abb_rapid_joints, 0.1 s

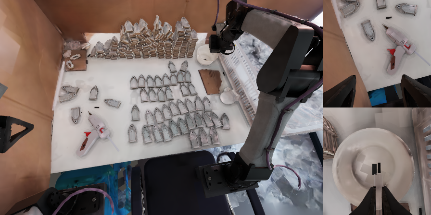R joints -9 134 114 -45 0 -3, 550 -362 93, 42 -6 -91, -10 -99 2, 6. L joints 16 57 66 -77 12 28, 197 300 243, 40 -10 -91, -25 -97 0, 50. Camera 72 -1 548, 40 -12 -91, -15 -99 6
T_ROB_R: MoveAbsJ [-8.7,133.6,114.0,-45.4,0.0,-3.1], vmax, fine, tool0;
T_ROB_R: g_MoveTo 6.1;
T_ROB_L: MoveAbsJ [15.6,56.6,65.6,-77.4,11.9,27.7], vmax, fine, tool0;
T_ROB_L: g_MoveTo 50.1;

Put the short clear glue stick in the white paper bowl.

T_ROB_R: MoveAbsJ [-9.4,135.5,117.0,-46.9,-1.6,-4.2], vmax, fine, tool0;
T_ROB_R: g_MoveTo 1.0;
